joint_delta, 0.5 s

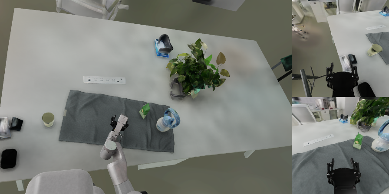R joints -9 14 -14 -111 33 24 -54, 459 -330 94, 78 -47 -42, -51 -86 0, 69. L joints 4 15 -24 -115 14 56 -53, 462 324 120, 77 -24 -60, -28 -96 2, 70. Camera 15 14 1236, 43 -39 -82, -19 -92 34

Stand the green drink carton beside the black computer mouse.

R566495625580530513483501
